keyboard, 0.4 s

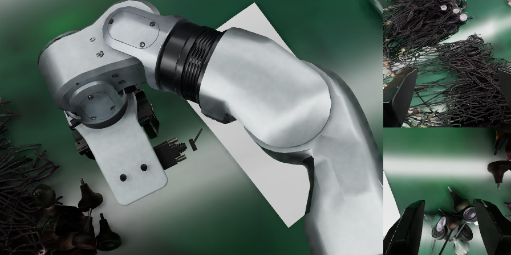R -57 644 75, 14 96 -23, -91 4 -42, 46. L -337 526 -34, 4 57 82, 100 -2 -4, 82. Camera 717, 2 99 14, 100 -2 0

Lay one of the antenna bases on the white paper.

R> a4 f3 s4 i4 q15 j4 x1
